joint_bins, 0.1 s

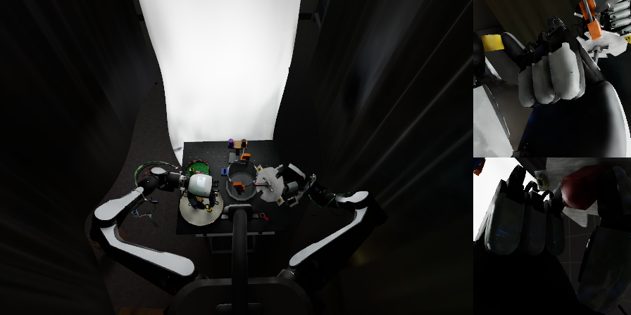R joints -64 -59 76 -12 83 40, 351 -138 212, -36 77 54, -91 -42 -1, 26, tips 40 97 68, 43 48 76, 23 76 1, 39 72 -12, 53 71 -25. L joints 33 -53 73 79 -74 -9, 306 127 119, -71 -21 -67, 7 -97 23, 18, tips 34 -95 75, 36 -54 81, 15 -76 10, 30 -76 -4, 44 -76 -15. Camera -127 35 1157, 54 -3 -84, -4 -100 1

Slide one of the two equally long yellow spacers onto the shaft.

128 128 128 128 128 128 0 128 128 128 128 128 128 128 128 128 128 128 128 128 128 128 133 123 134 139 129 128 0 128 128 128 128 128 128 128 128 128 128 128 128 128 128 128
